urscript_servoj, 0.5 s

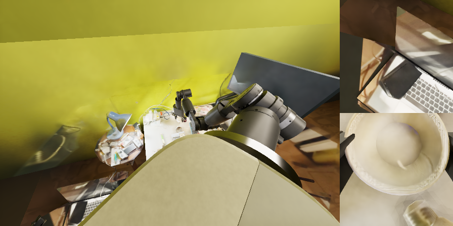R joints -70 75 126 -65 -8 82 40, 507 -645 46, 4 -20 -98, -98 -21 0, 57. L joints -80 -90 105 -99 19 44 -22, 596 409 98, 74 1 -68, 1 -100 0, 78. Torso joints 155. Base. Head -49 46. Camera 98 -46 876, 46 -52 -72, -75 -67 0
servoj([-1.2140, 1.3038, 2.2027, -1.1417, -0.1390, 1.4231, 0.6924]) # right
rq_move(67) # right
servoj([-1.3906, -1.5730, 1.8353, -1.7360, 0.3388, 0.7731, -0.3917]) # left
rq_move(0) # left
set_torso([0.155])
set_base([0.000, 0.000, 0.0000])
set_head([-0.8508, 0.7992])

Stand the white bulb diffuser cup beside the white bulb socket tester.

servoj([-1.2995, 1.3937, 2.1119, -1.5661, -0.0952, 1.7130, 0.5297]) # right
rq_move(104) # right
set_base([0.000, 0.000, -0.0002])
